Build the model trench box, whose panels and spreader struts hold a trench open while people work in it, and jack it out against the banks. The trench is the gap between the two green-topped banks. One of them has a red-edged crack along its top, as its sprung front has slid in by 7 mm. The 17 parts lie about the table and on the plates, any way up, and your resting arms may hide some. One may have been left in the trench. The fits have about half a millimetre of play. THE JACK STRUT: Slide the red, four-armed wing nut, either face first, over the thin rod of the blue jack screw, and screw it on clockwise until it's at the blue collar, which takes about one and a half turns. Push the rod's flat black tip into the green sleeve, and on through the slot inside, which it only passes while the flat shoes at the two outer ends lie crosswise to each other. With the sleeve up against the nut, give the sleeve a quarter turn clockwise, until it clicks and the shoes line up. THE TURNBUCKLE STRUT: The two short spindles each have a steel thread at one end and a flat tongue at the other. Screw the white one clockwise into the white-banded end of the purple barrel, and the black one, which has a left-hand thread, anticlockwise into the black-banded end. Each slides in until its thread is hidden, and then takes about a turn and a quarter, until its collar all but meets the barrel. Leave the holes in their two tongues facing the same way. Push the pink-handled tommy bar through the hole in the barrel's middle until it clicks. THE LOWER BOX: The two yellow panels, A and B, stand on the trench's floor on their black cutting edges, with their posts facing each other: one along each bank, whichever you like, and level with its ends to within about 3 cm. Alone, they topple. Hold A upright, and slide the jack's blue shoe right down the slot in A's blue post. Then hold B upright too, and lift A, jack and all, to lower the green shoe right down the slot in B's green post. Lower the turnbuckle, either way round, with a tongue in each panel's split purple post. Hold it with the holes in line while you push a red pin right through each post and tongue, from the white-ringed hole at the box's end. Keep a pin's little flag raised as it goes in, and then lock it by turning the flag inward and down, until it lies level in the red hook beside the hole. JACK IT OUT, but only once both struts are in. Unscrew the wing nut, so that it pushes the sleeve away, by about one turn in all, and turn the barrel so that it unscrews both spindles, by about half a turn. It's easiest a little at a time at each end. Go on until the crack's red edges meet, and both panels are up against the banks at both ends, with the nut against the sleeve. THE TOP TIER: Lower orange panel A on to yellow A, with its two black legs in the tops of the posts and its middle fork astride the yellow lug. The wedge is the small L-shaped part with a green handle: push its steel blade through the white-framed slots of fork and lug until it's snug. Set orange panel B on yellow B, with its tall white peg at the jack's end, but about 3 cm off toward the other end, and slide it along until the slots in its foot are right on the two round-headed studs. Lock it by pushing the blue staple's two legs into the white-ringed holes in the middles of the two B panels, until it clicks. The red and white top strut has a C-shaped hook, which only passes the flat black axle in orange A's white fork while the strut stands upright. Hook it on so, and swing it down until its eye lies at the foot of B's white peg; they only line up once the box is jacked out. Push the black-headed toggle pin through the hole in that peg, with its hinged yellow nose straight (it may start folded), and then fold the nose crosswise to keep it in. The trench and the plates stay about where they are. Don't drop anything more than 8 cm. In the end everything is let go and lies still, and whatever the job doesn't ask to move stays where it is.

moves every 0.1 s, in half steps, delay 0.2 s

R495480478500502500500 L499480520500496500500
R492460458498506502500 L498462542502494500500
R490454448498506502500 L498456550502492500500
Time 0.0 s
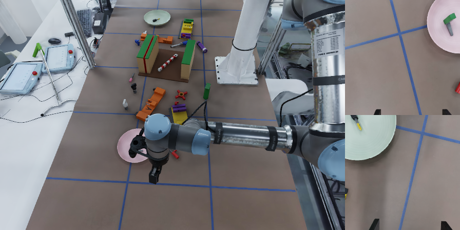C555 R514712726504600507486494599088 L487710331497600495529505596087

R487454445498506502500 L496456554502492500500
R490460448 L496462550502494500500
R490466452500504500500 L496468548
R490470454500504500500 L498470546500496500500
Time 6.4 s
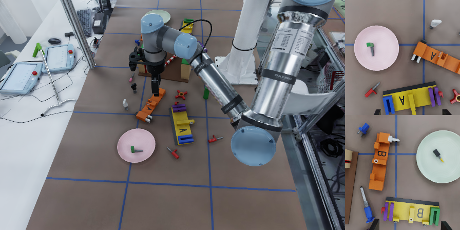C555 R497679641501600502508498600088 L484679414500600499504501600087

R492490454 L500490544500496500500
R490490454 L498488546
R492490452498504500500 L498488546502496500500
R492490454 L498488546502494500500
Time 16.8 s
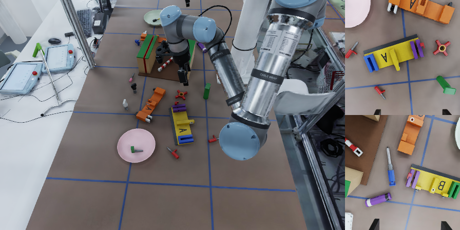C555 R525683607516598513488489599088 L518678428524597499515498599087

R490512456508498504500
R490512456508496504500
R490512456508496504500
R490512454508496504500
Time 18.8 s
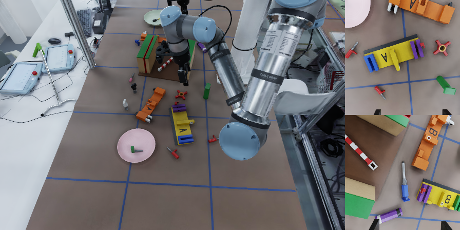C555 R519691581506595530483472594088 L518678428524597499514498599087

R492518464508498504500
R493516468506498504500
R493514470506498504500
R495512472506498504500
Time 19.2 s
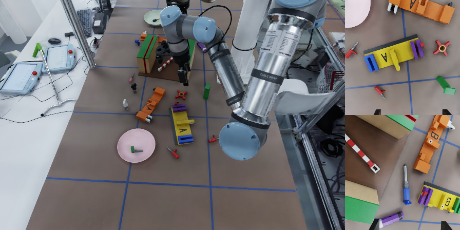C555 R518693576503594534482467593088 L518678428524597499514498599087

R495512476506498502500
R495512478506498502500
R495512482
R495512484504498502500
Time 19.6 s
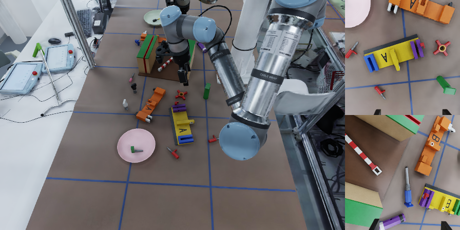C555 R517695573502593536481465592088 L518678428524597499514498599087

R497510484
R497510486504498502500
R497508486
R497508488
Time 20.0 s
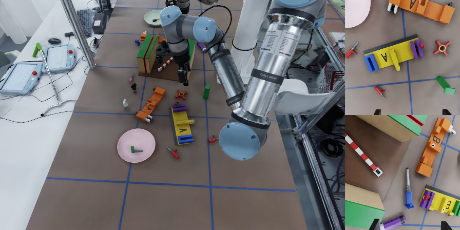C555 R516696571501593538481463591088 L518678428524597499514498599087

R498506490504498502500
R498506490
R498506490
R498506492
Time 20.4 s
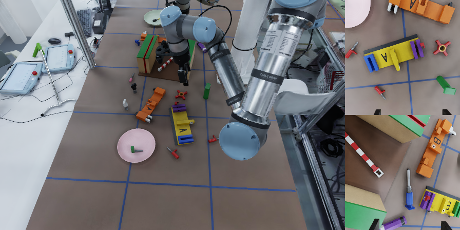C555 R516698569500592539480461590088 L518678428524597499514498599087

R498506492
R498506492502500502500
R498504492
R498504492
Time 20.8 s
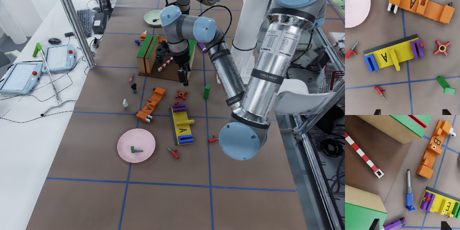C555 R516698569499592540480461590088 L518678428524597499514498599087

R498504492502500502500
R498504492
R500504492502500502500
R500504492
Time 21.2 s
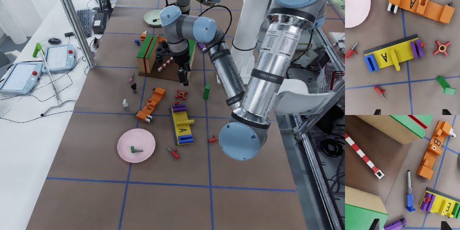C555 R516699568499591541480460589088 L518678428524597499514498599087

R500502494
R500502496
hold
hold
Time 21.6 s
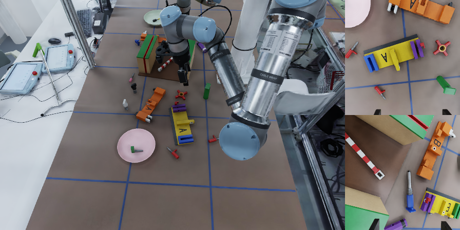C555 R516699567498591541480459589088 L518678428524597499514498599087

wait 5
L490504496500502500500
L480508493500504500500
L469512489
L461514488500506502500
L457516486500506502500
L455516484500506502500
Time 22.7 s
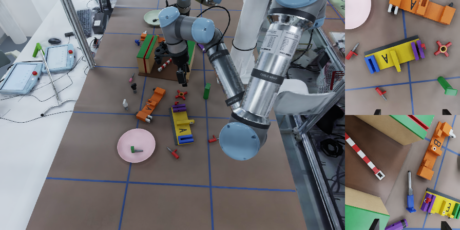C555 R516700567498591542481459589088 L517679428524597498515498599087

L455516484
L455516484
L455516484500504502500
L455516484
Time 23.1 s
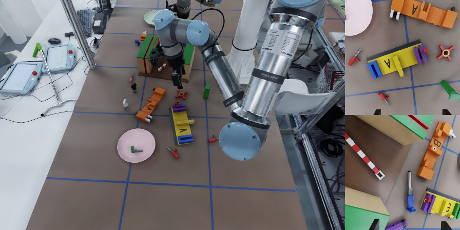C555 R516700567498591542481459589088 L511681426524597498518498598087

L455516486500504502500
L453516486
L457514486500504502500
L457514486
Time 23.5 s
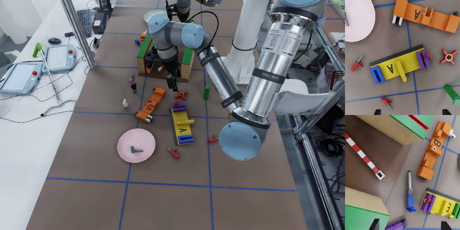C555 R516700567498591542480459589088 L506683424523597497519498598087

L459516486
L457516486500504502500
L457518486
L455518486
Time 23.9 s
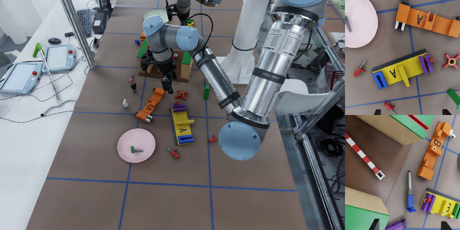C555 R516700567498591542480459589088 L501685422522597497520498598087

L455518486500504502500
L455518484
L459516486
L459518486498504502500
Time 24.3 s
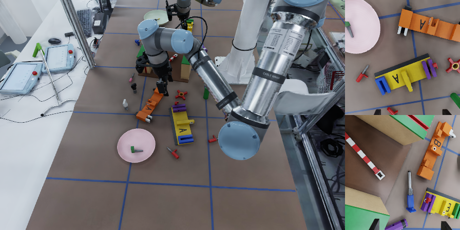C555 R516700567498591542480459589088 L497687420522598497521498598087

L461520486
L459522486
L459522488500504502500
L459522488
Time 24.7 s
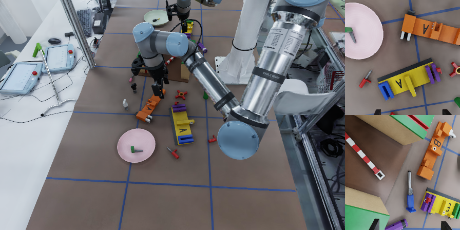C555 R516700567498591542480459589088 L491690418521598496523499597087

L461522488
L465520490500504502500
L467518489
L472516491
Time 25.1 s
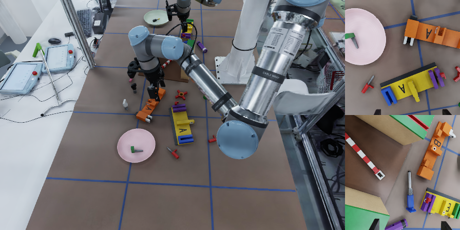C555 R516700567498591542480459589088 L487692417521598496524499597087

L478512493
L480512495
L484514495500502500500
L484514497
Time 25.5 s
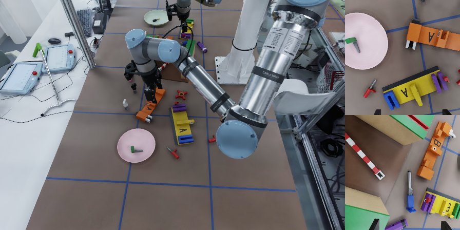C555 R516700567498591542480459589088 L484694415520598496525499597087

L486514497
L486514497500504500500
L488512497
L488512499
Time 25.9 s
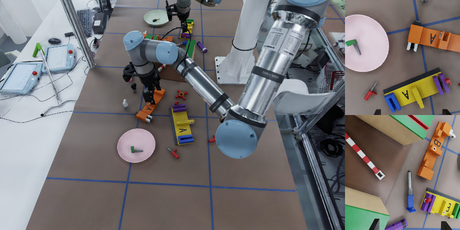C555 R516700567498591542480459589088 L482696415520598495525499597087

L490510498
L490510498
L492510500
L492510500
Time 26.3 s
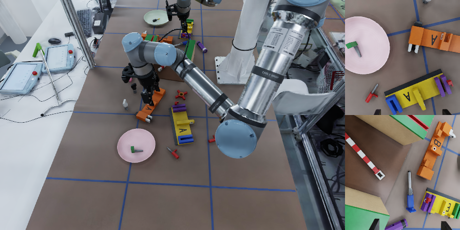C555 R516700567498591542480459589088 L480697414520598495526499596087

L494508500
L494508500
L494508500500502502500
L494508500
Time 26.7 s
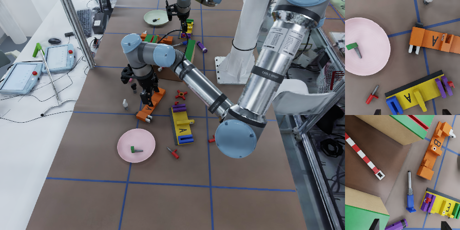C555 R516700567498591542480459589088 L479698414520598495526499596087

L496508500
L496508500
L496508498
L496508498
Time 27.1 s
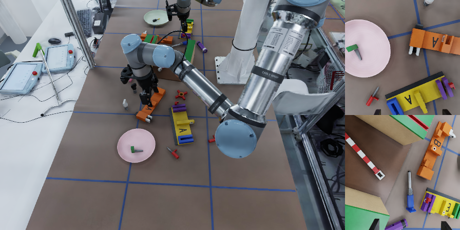C555 R516700567498591542480459589088 L479699414519598495527499596087

L496510498
L498508500
L498506500
L500504500
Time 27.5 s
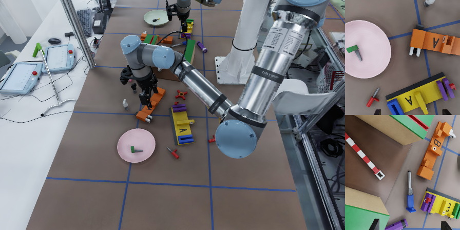C555 R516700567498591542480459589088 L478699414519598495527500596087

hold
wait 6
R496502496494492498460 L508506502498498508460
R492504494488484497460 L516512503497494518460
R488506491484480497460 L526516505495492524460
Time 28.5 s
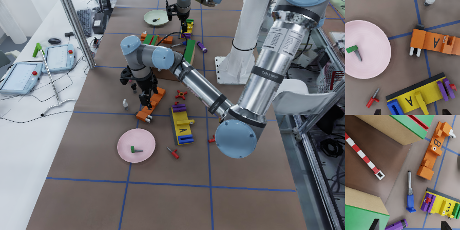C555 R516700567498591542480459589088 L478700413519598495527500596087

R486506491480476497490 L534516506495490528490
R485506489480476497460 L538516506497488530461
R485506489480476497472 L540516508497488530475
R488504491484482499485 L532512507499490522489
